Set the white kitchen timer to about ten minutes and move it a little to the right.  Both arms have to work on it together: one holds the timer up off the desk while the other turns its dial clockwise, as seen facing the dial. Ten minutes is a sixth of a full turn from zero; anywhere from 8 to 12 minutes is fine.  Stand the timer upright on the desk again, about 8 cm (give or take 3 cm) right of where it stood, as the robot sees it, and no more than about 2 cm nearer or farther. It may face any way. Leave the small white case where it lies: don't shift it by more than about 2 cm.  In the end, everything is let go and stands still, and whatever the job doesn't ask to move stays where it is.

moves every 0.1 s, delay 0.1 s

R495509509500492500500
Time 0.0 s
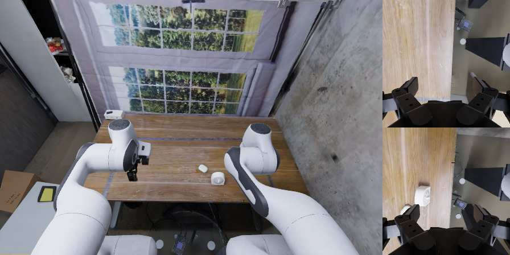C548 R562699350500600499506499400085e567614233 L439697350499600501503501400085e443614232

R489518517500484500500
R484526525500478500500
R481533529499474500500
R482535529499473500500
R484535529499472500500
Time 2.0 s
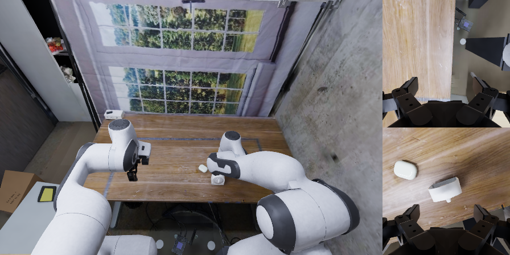C548 R548737372499600499595500468085e566606278 L439697350499600501503501400085e443614232

R497520508501482500500
R497516507500487500500
R497515506500489500500
R497513506501490500500
R498513505501490501500
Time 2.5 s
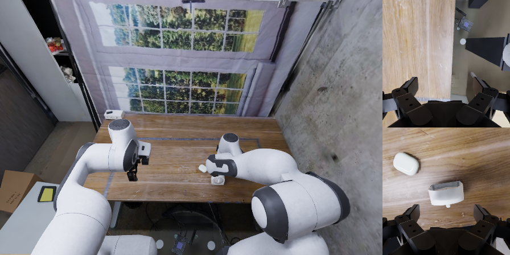C548 R548742374500600498599500485085e564607283 L439697350499600501503501400085e443614232

R498514504501490501500
R498515504501490501500
R498514503501490501500
R497511503500493501500
R497508502500496501500
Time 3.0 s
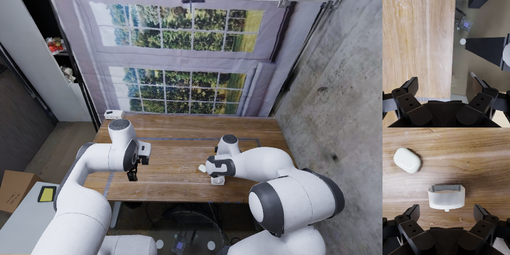C548 R548745374500600499600500496085e564608286 L439697350499600501503501400085e443614232

R497506503
R497504503
R497504503
R497504503
R498503502
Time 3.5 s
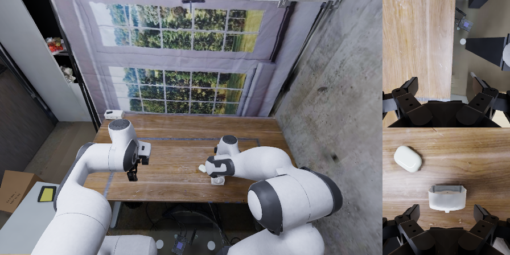C548 R547746374500600499600500498085e563608288 L439697350499600501503501400085e443614232

R499502501
hold
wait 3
R502507500
R504514500
R503523500
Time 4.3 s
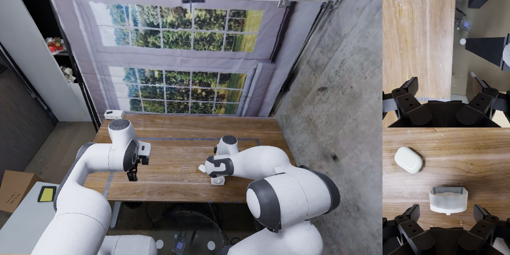C548 R547748375499600499600501499085e563609290 L439697350499600501503501400085e443614232

R503529499
R501531498
R501531498
R500528498
R499525498
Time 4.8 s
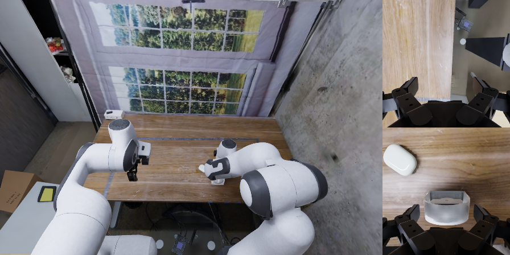C548 R548757375499600499600501498085e560611297 L439697350499600501503501400085e443614232

R498521498
R498518498
R497512498
R497508498
R497504498
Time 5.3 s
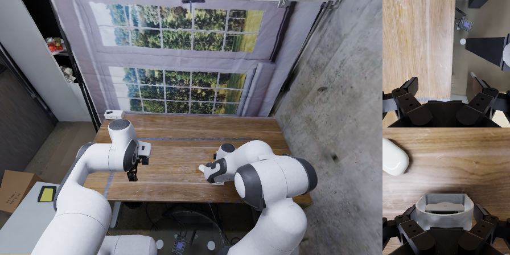C548 R549764375500600499600500498085e559613303 L439697350499600501503501400085e443614232

R497502498
R497500498
R497500498
R497499497500499500460
R497499497500499500460
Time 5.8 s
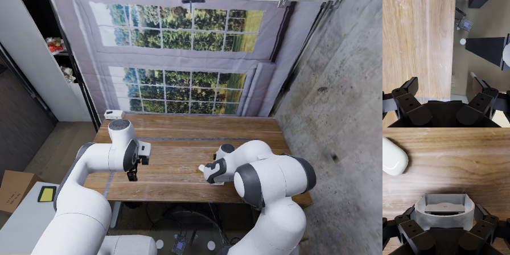C548 R549764375500600499600500498083e558614303 L439697350499600501503501400085e443614232

R498491497500500501460
R499484497499501501460
R498478497497506503460 L515503503500499498500
R498473497495511504460 L529505507501498496500
R499471496493514505490 L540507509501498494500
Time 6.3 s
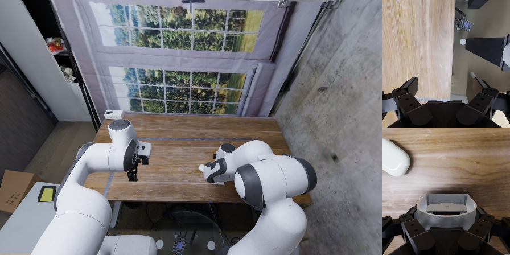C548 R548763375499600498600501496077e559613302 L440697350500600501503501400085e442614232

R499471496492516506490 L548510511501497493500
R500473495491517506490 L551513512501497492500
R500476494491517506490 L550515512500496492500
R499477494490517506490 L550516512500496492500
R499478494490518506490 L550517512500495491500
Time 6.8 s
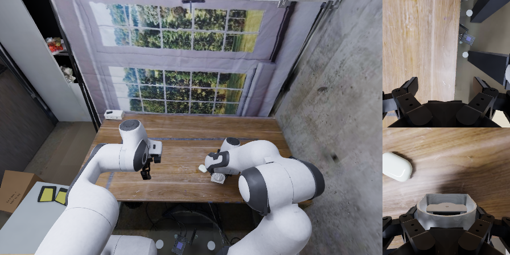C548 R548756375491599492597507478077e561612299 L455699353508600503505503400085e441613234

R499479495491517505490 L548516512500495492500
R499480495491517505490 L549516512500495491500
R499481495490518506490 L550517512500495491500
R499482494490517506490 L548516511500496491500
R500482495490517506490 L549517511500496491493
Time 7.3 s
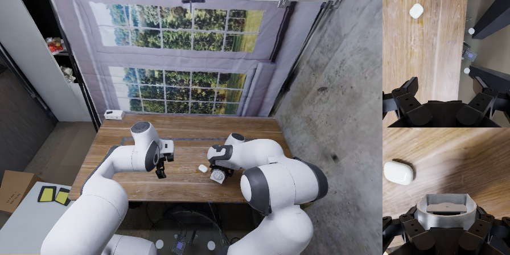C548 R547753375481597485590511459077e562611298 L472703357519598505509504400085e440610240

R500483495490518506490 L550517512500495491493
R500484495490517506490 L548517512500495491495
R499486496490517506490 L549518512500495491490
R499487496490517506490 L550519513500495490490
R499488496490517506490 L548518513500495490493
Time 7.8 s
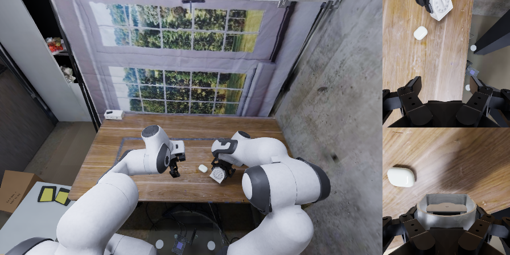C548 R546750375471594482579513441077e563611298 L489707360529595508513505401071e440608248

R499489496489517506490 L549519513500495489489
R499490497489517506490 L550520514500495489489
R499491498489517506490 L548519514500495489492
R499493498489517506490 L548521515501496489488
R499493498489517506490 L548523516501497488488
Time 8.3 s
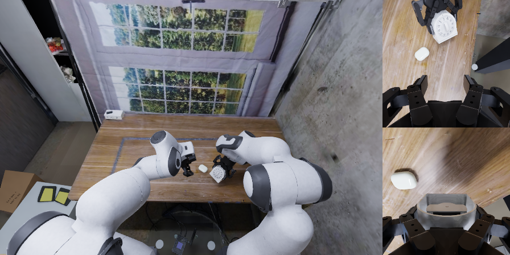C548 R546748375461590481565512425077e564611299 L506712363541590511520503402057e442606258

R499494498489516506490 L546523516502497488488
R499494498489517507490 L546526516502497488484
R499493498488517507490 L546527517502496487487
R499493498489516507490 L542527516502496488490
R499493498489516507490 L538527516502497490500
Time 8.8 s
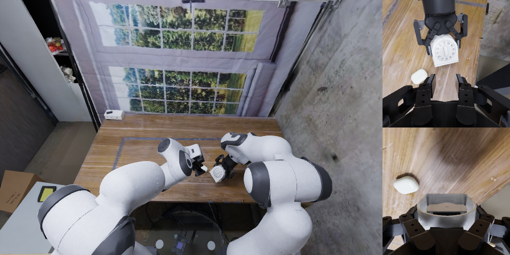C548 R546748376451585482547509412077e565612301 L522719367556582516525501403032e447606270

R498493498490515507490 L532526516502497493500
R498493497490514507490 L528524515502498495500
R498493497491512506490 L523521514502498497500
R498493497493508504490 L519519512
R498493497494504503490 L516516510
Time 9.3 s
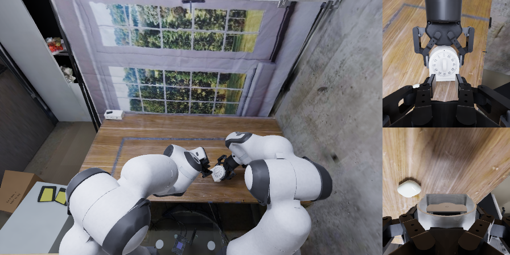C548 R546748376443581485532504405077e566613302 L532725370563576518528500404031e453608281

R498492496495502503490 L514515508
R498492496496501503490 L513513507
R498492497496501503490 L512513506
R499494498497501502490 L511513506
R500495499 L510513506
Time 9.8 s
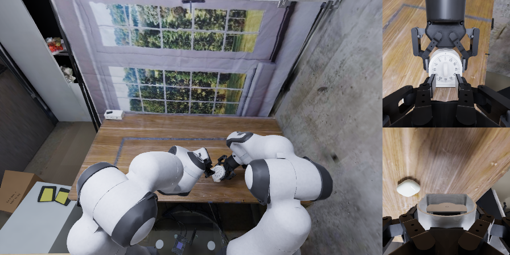C548 R545747375441579483529502404077e567613302 L535728371563575519528500404031e456609285

R500497499 L508511505
L507509505
L505508504
L504506504
L504506503
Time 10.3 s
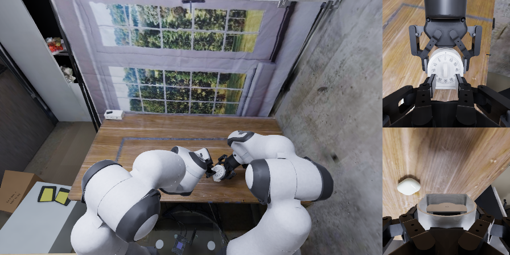C548 R545746375440578483528501404077e567613302 L537730372563575519528500404031e457610287

L504506503
L503506502
L503504501
L501502501
hold
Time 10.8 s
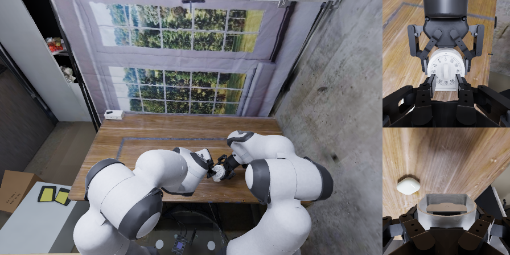C548 R545746375440578482529501404077e567613302 L538732372563576519529501404031e459610289

hold
hold
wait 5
L505505500
L510509501499500499500
L513512501
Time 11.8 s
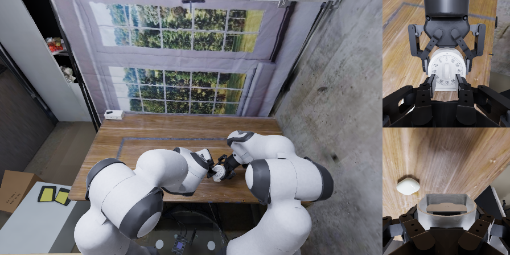C548 R545746375440578482529501404077e567613302 L538732372563575520529501404031e459611289

L515515502498499500500
L514516504
L512514504
L511513505
L510512505
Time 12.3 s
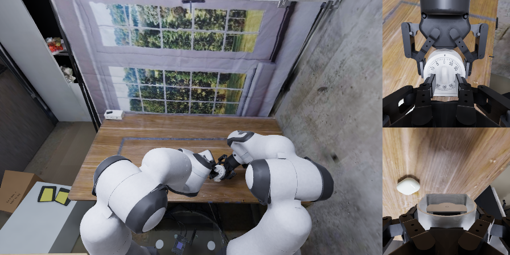C548 R545745375440578482529501404077e567613302 L542735372563575519530499405031e462612292

L508509504
L507508503
L505505502
L504504502
L503502501
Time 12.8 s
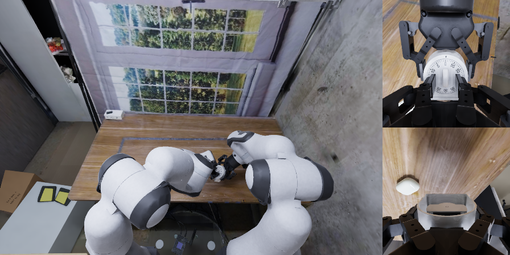C548 R545746375440578482529500404077e567613302 L543737373563575519530499405031e463614295

L502502501
L502501501500500500469
L501501501500500500469
L500500500500500500472
L499500500500500500482
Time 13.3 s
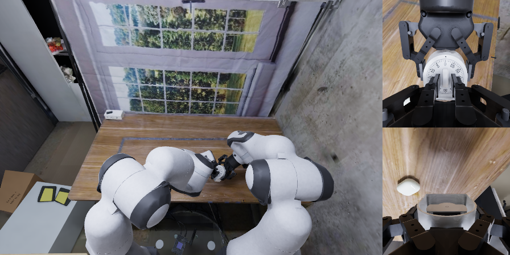C548 R546746375440578483529501404077e567613302 L543737373563575519530499405014e463614295

L499500500513515504491
L499500500526531508491
L499500500536543511491
L499499500540548512491
L500499500542551513491
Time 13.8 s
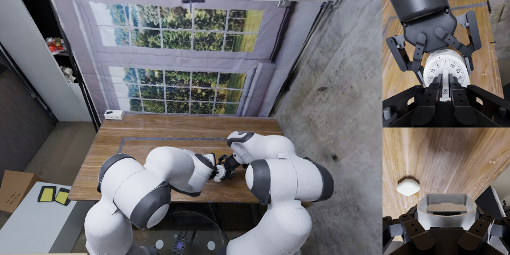C548 R546746375441579483529501404077e567613302 L543738373563575519500525403009e463614295

L500499499543552513491
L500499499530537510491
L500499499518522506491
L500499499508510503491
L500500499504505501491
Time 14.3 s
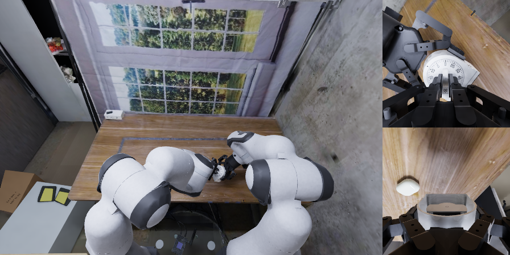C548 R545746375440578483529501404077e567613302 L543738374563575519454556431009e463614295

L500500499502503501491
L500500499
hold
hold
L498498499500500500521
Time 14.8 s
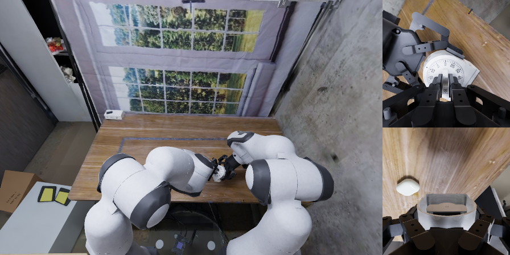C548 R545746375440578483529501404077e567613302 L543738374563575519451558435009e463614295

L497497499500500500521
L489488496499500500521
L481480494499500500512
R513501502502500494490 L470472490499500500525
R525502502504500489490 L462465486498499499522
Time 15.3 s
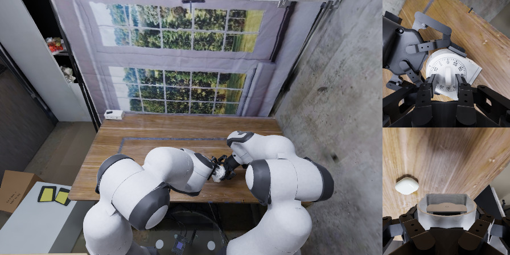C548 R545746375440578482529500404077e567613301 L541736374563575520450558436032e462613293

R535504502505501484490 L459463483497499499519
R538506502506502482490 L455464481496500498534
R538508499507502480490 L453466480496500498525
R535509498507501480490 L451469480496500498524
R531510497507501480490 L449474480496500498524
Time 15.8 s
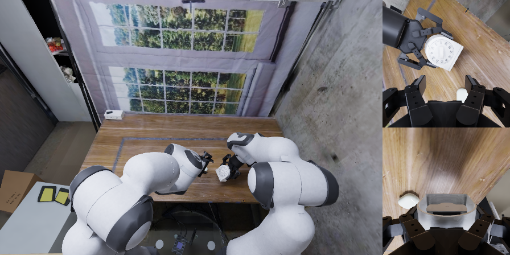C548 R555746376454588486530500405077e567611298 L529724373562575521450559437066e453608281

R528511498507501480490 L448477480496500499515
R526512498507501480490 L448480480496500499506
R524516499508501478490 L461486482496499499500
R524520499509501475490 L475492484496499499500
R519525499509501476490 L487497485495499499500
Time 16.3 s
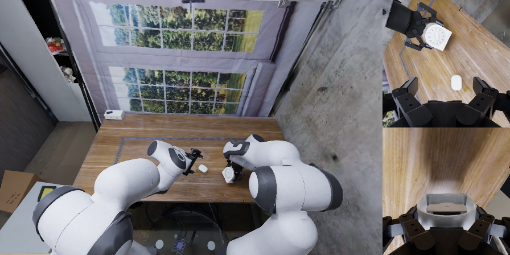C548 R565750375477597492530499405077e567610295 L513716371563575522451560437085e444606269

R514529499509501478490 L493500487495500499500
R508529500507501486490 L495501489495500499500
R505530502505501492490 L495501490496500500500
R505527503503501496490 L494500492497500500500
R506525505502500497490 L496499495
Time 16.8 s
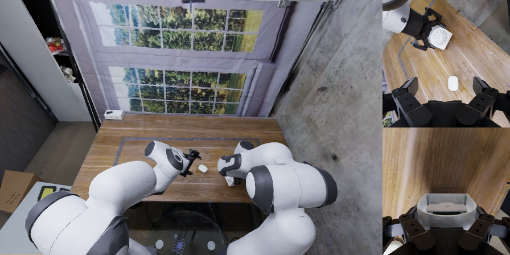C548 R568758374496600498529499404077e565611297 L512716369563575520451558435085e442606267

R504521505502500497490 L498499497
R503518506503500498490
R502514506503500498490
R501512505503500498490
R501510505
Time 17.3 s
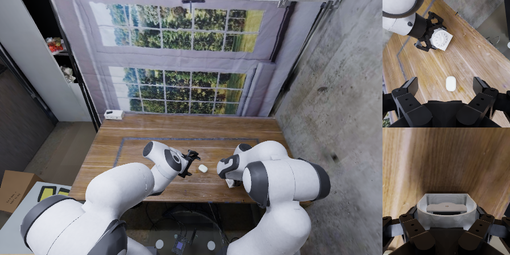C548 R569763374498600498529499404077e565612301 L511716368563575519451558435085e442606265

R500508504
R500508504
R500508504
R501507502502500499514
R501505499501501499508
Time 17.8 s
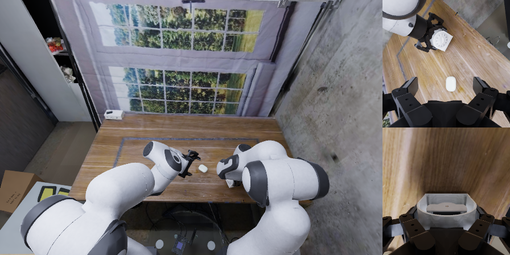C548 R569763374498600499530500404077e564613302 L511716368563575519451558435085e442606265

R501499497501501499508
R501493497
R501482497
R502471498
R501458498
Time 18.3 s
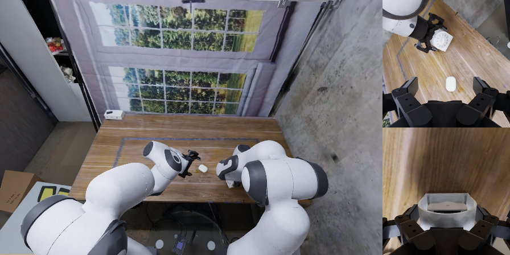C548 R569763374499600500529500404085e564612301 L511716368563575519451558435085e442606265

R501451496
R501449495
R501460494
R501466493
R502473492
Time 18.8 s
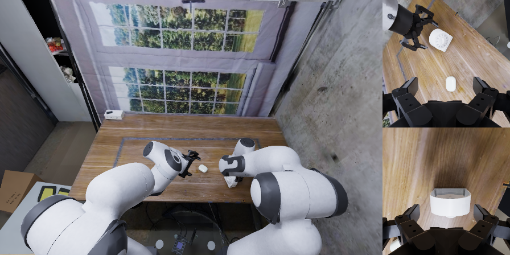C548 R569749376499600502529502404085e567608290 L511716368563575519451558435085e442606265

R502476492
R503478492
R503480493
R504482494
R504483494
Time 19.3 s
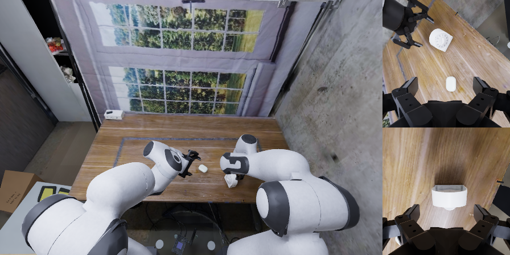C548 R568742375499600502529502404085e568607283 L511716368563575519451558435085e442606265

R504484495
R505484495
R505486496
R505489496
R505491496
